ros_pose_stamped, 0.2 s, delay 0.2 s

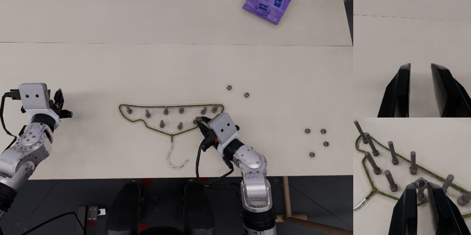R 325 -48 63, 58 66 -48, 74 -67 -2, 12. L 335 331 84, 83 20 -51, 24 -97 0, 22. Camera 151 24 719, 26 -1 -97, 15 -99 5
right_pose: {position: {x: 0.3250, y: -0.0477, z: 0.0625}, orientation: {x: -0.788, y: -0.344, z: -0.464, w: 0.213}}
right_gripper: {position: 0.0122}
left_pose: {position: {x: 0.3347, y: 0.3309, z: 0.0836}, orientation: {x: -0.863, y: -0.103, z: -0.490, w: 0.060}}
left_gripper: {position: 0.0221}

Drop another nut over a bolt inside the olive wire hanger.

right_pose: {position: {x: 0.3276, y: -0.0451, z: 0.0587}, orientation: {x: -0.789, y: -0.343, z: -0.465, w: 0.211}}
right_gripper: {position: 0.0000}
left_pose: {position: {x: 0.3389, y: 0.3334, z: 0.0932}, orientation: {x: -0.854, y: -0.106, z: -0.506, w: 0.063}}
left_gripper: {position: 0.0224}
